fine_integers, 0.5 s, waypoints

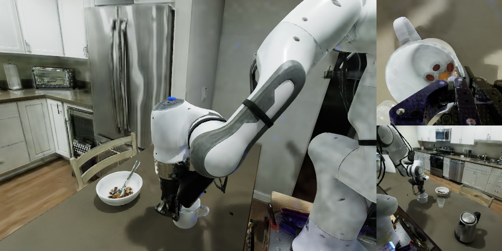R 410 180 96, -6 -12 -99, 19 97 -13, 6. Camera 228 555 530, 38 -86 -34, -90 -43 8
41039,17963,9584,-2996,-30711,1897,622

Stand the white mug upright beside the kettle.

42690,-3114,9971,-2739,-31139,1851,41
